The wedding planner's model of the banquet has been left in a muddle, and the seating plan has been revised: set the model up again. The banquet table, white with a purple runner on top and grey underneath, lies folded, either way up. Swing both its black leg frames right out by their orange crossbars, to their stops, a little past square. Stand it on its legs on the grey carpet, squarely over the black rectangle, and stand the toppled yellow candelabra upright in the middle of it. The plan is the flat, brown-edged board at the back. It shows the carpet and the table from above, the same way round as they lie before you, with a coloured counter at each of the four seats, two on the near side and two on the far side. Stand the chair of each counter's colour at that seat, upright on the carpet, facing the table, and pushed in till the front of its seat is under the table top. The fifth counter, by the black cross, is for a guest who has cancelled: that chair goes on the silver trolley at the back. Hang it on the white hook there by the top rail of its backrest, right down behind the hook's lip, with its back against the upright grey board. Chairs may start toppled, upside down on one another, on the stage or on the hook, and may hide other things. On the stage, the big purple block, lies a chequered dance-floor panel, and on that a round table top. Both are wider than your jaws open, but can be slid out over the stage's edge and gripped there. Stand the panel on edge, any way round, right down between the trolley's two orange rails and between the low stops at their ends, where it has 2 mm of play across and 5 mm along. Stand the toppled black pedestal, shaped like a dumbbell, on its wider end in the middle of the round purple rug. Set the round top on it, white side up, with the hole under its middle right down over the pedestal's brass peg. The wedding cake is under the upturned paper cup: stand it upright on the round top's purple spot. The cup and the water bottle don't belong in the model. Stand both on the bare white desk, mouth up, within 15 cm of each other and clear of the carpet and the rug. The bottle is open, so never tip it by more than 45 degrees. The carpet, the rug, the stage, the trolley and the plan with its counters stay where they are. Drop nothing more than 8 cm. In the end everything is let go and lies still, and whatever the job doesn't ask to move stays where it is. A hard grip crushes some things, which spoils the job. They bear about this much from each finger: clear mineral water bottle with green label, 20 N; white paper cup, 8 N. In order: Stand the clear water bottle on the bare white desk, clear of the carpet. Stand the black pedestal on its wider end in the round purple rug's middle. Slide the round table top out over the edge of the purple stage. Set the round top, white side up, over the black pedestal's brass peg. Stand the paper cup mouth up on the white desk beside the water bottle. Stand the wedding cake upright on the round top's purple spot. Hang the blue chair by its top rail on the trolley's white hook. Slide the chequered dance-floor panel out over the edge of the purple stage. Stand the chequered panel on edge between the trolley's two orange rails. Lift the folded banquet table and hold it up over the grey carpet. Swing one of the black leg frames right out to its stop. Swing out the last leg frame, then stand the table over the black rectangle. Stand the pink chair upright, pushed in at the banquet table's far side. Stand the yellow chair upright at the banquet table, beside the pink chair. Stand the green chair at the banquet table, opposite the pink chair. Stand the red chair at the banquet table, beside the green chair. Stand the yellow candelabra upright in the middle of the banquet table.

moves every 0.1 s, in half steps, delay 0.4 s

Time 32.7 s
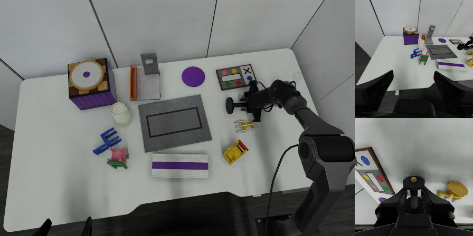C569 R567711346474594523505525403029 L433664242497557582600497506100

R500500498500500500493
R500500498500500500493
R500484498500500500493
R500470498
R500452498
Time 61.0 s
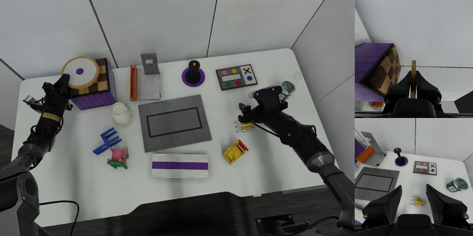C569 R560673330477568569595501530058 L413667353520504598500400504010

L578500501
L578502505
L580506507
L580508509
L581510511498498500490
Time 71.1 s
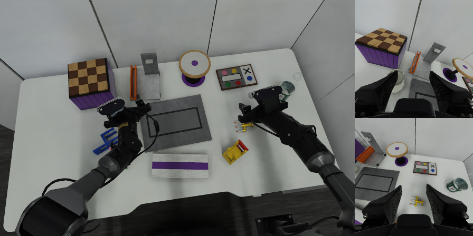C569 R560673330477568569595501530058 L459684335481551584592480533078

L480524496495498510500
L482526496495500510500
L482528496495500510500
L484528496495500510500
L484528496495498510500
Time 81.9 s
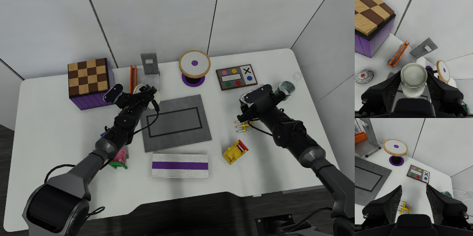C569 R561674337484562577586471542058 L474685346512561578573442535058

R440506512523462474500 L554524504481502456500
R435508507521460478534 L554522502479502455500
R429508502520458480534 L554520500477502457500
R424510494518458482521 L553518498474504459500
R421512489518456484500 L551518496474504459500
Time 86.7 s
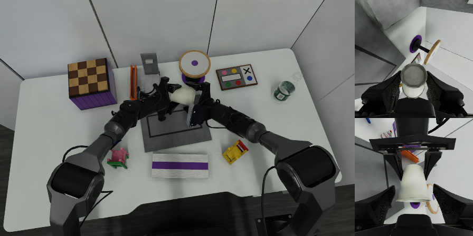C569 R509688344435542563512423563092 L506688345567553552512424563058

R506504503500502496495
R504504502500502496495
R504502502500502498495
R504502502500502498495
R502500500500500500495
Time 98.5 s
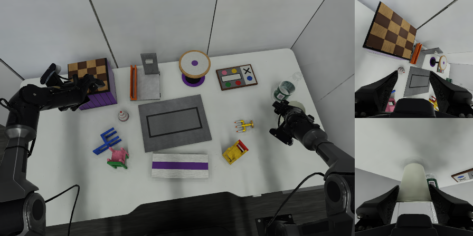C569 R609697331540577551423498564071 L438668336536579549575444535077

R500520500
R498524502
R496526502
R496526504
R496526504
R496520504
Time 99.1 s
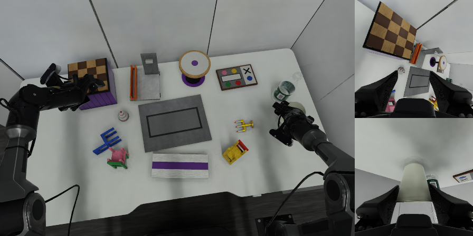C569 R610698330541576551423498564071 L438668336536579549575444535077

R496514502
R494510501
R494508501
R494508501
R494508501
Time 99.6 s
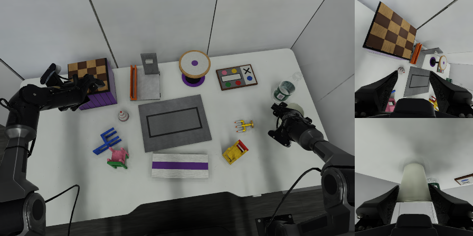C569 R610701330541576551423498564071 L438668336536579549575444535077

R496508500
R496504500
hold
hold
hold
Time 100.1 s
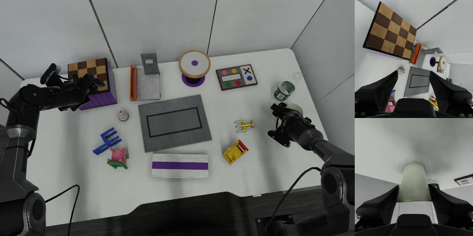C569 R610702330540576551423498564071 L438668336536579549575444535077

R500500500498500498529
R500500500498500498529
R500500500500500500517
hold
hold
hold
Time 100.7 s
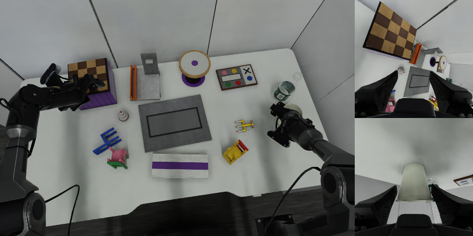C569 R609703330540577551423498564082 L438668336536579549575444535077

hold
R487476487 L471508493497500510500
R475454471 L441516487496500522500
R477454469 L443516488494500521500
R486472480 L433518483493500525500
R495490489 L428520480491500527500
R499496494 L426522478491500527500
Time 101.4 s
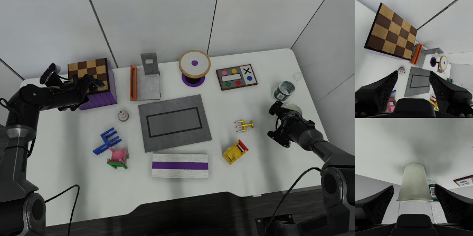C569 R609701329540577551423498564099 L436668336534580549576446535077

R479486492497502506500 L420522477491498529500
R459474491497504512500 L416524477491498531500
R447470490496506516500 L422524477491498529500
R434468499496508522500 L447518484492500519500
R423470504495510526500 L473512489495500510500
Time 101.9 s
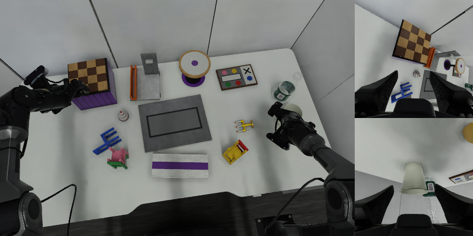C569 R606697326540577550423498564099 L421672334518587547585462537077

R419472505493512527500 L491510493
R413478505493512529495 L496508496
R411480504493514531495 L496508496
R417486505493512529495 L496508496
R417492505491512529495 L496508496
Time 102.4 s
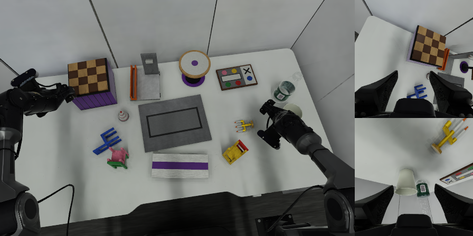C569 R594693325532584544428491569099 L410674331505590543589477538077

R413496505489512529495 L498508496
R417498505489512527495 L500508496
R415500505491512529495 L500506498
R411502506491514531495 L500504498
R417502505491514529495
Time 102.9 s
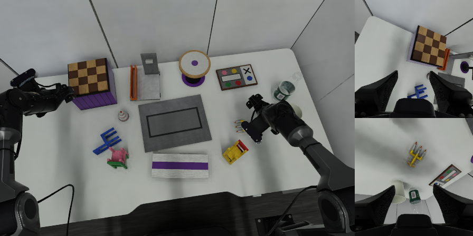C569 R577691325518591537437482576091 L409674331505590543589477538077

R413502507491516531495
R411504506490516533495
R415504507491514531495
R413506507491516531495
R411506506491516531495
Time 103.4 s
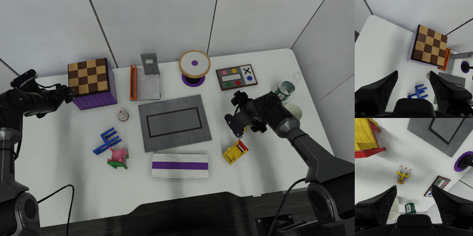C569 R560692326503596529447477582083 L409675330505590543589477538077

R415504507491516529495
R413506507491516531495
R409506508490516533495
R415506509491514531495
R410504510493516531495
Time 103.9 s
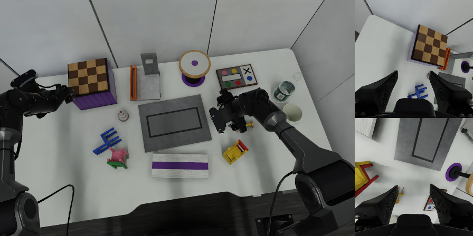C569 R543694326487597522460475588074 L409675330505590543589477538077

R408504514492516533495
R412502514495516532495
R410502514495516532495
R408502514495518532495
R412500514495518532495
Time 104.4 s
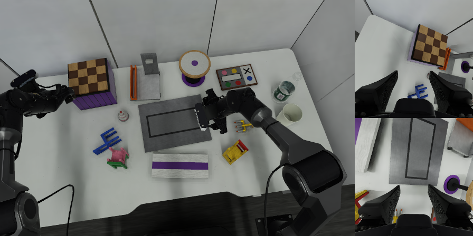C569 R526697326470594515473477594066 L409675330505590543589477538077

R410500514493518531500
R408500516492518533500
R414500515493516531500
R412498514493516531500
R408498514494516534500
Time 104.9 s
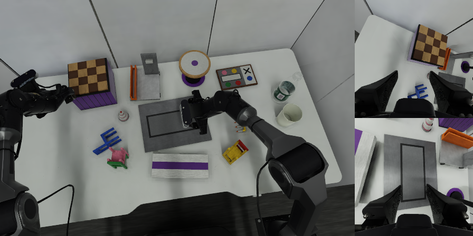C569 R509700326454588513487479597058 L409675330505590543589477538077

R414496515495514532500
R412494514495514532500
R410494514493514531500
R414492513495514530500
R412492512495514532500
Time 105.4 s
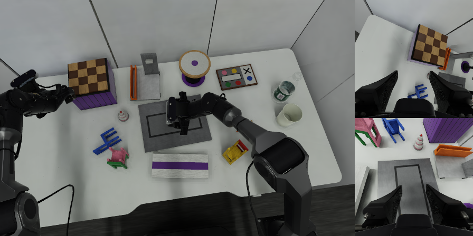C569 R492703327438578512502487599057 L409675330505590543589477538077

R410490512495514532500
R414490513495514530500
R442488512498510522500
R450490513498508516500
R456490513500506514500
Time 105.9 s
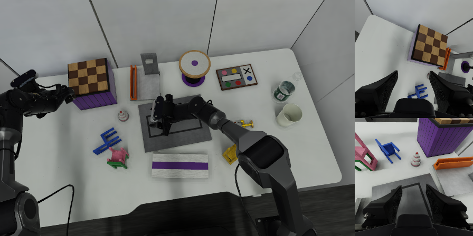C569 R475704328426565513513495599057 L409675330505590543589477538077

R456492515501506512500
R462494512499506512500
R465492508499506510500
R471490509499506508500
R475490509501504508500
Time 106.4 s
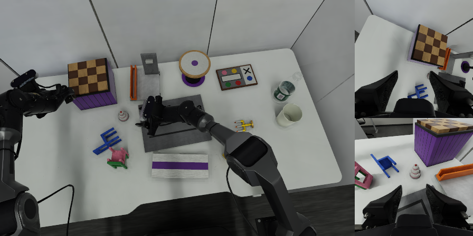C569 R463706329419556516519500598057 L409675330505590543589477538077

R477488510501504508500
R477490510501504508500
R477490510501504506500
R483488508502504504500
R489486507
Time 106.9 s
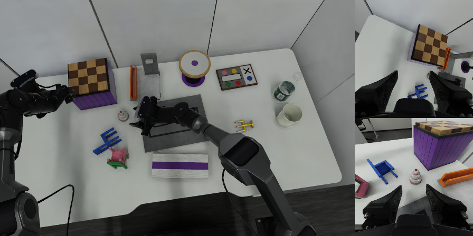C569 R458707330417553517521503598057 L409675330505590543589477538077

R493486507
R495486508
R495486506
R495486506
R495488506
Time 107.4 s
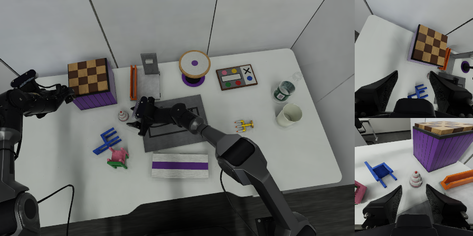C569 R455707330416552517522503597057 L409675330505590543589477538077

R496490504
R498494502
hold
hold
R483508506
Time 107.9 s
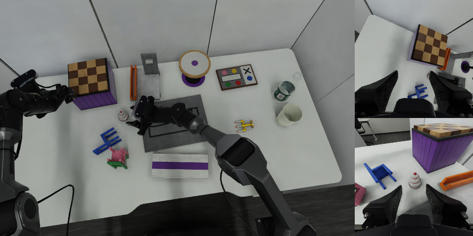C569 R455706331416551518523503597057 L409675330505590543589477538077

R465516510
R458524512
R461534508
R469532509
R475526509500502498500
R487518505
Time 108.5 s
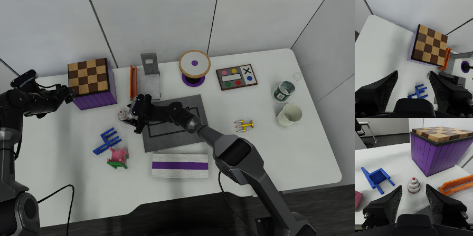C569 R451706333415549519524503597057 L409675330505590543589477538077

R496512502
R500508500
R502506502
R502508502
R502508502
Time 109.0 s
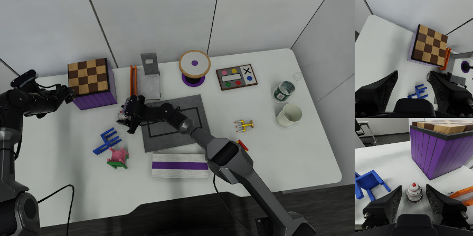C569 R445710334415549519524504597057 L409675330505590543589477538077

R502508500500500498495
R502506500500500498495
R502502500500500500494
R502502500500500500494
R502502500500500500494
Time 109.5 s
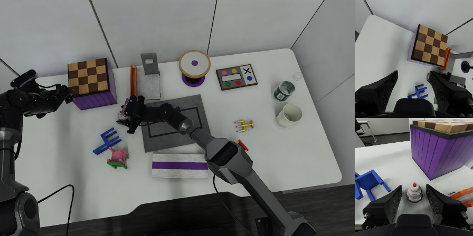C569 R444711334415550519524503597056 L409675330505590543589477538077

R500502500500500500494
R500502500500500500494
R500500500500500500494
R500500500500500500494
R500500500500500500494
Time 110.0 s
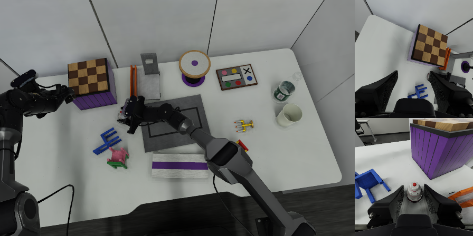C569 R445711334416550519524503597046 L409675330505590543589477538077

R500502500500500500494
R500500500500500500494
R500500498500500500495
R500500500500500500495
R500486500500500500507
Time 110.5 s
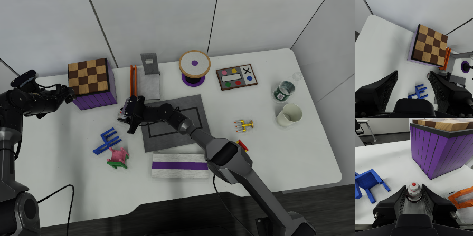C569 R445711334416550519524503597036 L409675330505590543589477538077

R502474500
R502454498
R502434498
R500442500
R498460500
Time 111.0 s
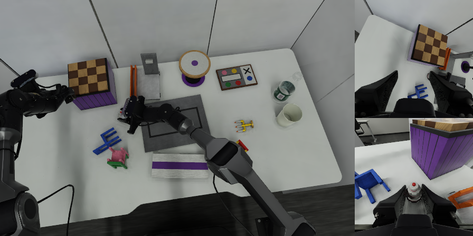C569 R445711334416550519524503597036 L409675330505590543589477538077

R498480498
R498484496
R498484498
R496484498
R498484498
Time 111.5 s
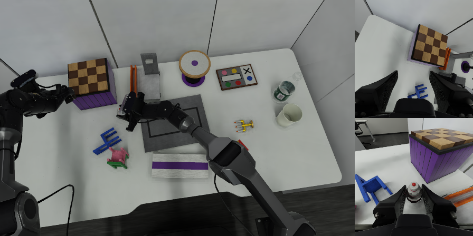C569 R445704335416550520525502597036 L409675330505590543589477538077

R498484500
R498486502
R498494500
hold
hold
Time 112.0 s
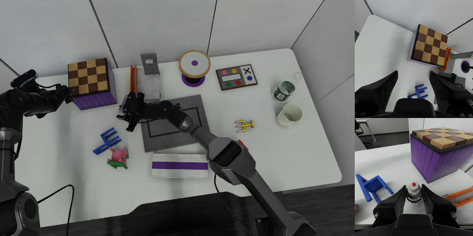C569 R445704334416551519524503597036 L409675330505590543589477538077

hold
R521478514500504500500
R539456528500508500500
R556448536500512500500
R571454548498516500500
R577466551498518498500
R577474549496518500500
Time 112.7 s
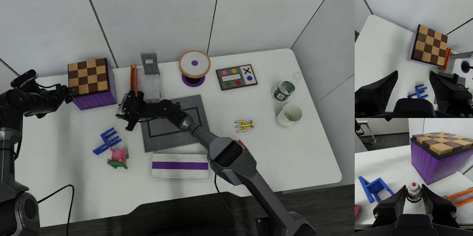C569 R445701334416550520524502597036 L409675330505590543589477538077

R575476548498518500500
R575476550498518500500
R577478553500518500500
R579480553500518498500
R581482553498518498500
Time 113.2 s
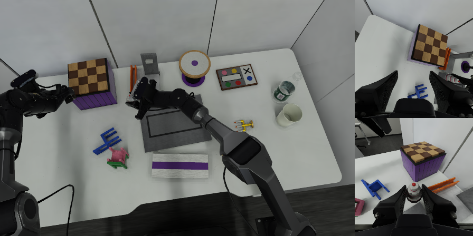C569 R456690342417550526532503595036 L409675330505590543589477538077

R581484553498520498500
R583488553498520498500
R581490551498518498500
R583494551498518500500
R585494552498518500500
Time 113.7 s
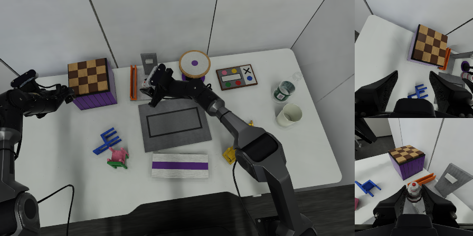C569 R472683352421549536543502590036 L409675330505590543589477538077

R583496549498518498500
R581498549496518500500
R581500549496518500500
R581500549498518500500
R583500551500518500500
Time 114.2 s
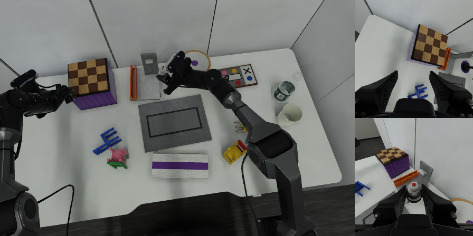C569 R487679363426549545553502585036 L409675330505590543589477538077

R577502549500518500500
R568504544500516500500
R556508536498512500500
R541522529498508498500
R532534522496506498500
